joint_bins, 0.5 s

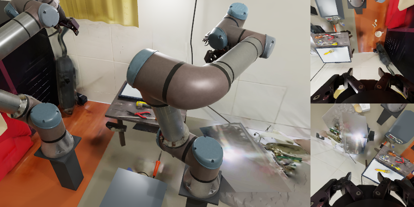R joints 68 -109 113 -107 -77 -53, 451 -324 320, 29 13 -95, -53 85 -5, 88. L joints 73 -126 112 -102 -82 -15, 371 408 422, 46 -1 -89, 0 100 -1, 88. Camera -593 -321 938, 73 21 -65, 28 -96 0

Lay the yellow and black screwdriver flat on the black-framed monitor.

191 173 132 97 110 101 255 128 128 128 128 128 128 255
